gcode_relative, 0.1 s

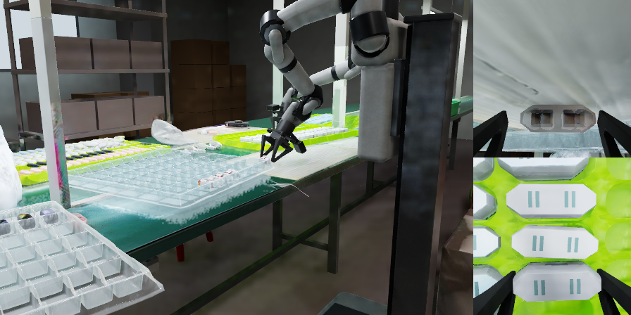R 547 -315 32, 6 34 -94, 98 -18 0, 65. L 318 126 19, 27 50 -82, -88 47 -1, 75. Camera -451 1287 304, 60 -77 -20, -79 -61 -1

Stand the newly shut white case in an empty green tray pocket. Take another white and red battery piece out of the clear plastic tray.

T1 G91 G1 X0.0 Y0.0 Z0.0 A0.0 B0.0 C0.0 S55.7
T2 G91 G1 X-0.3 Y-0.3 Z0.8 A0.0 B0.0 C0.0 S73.3
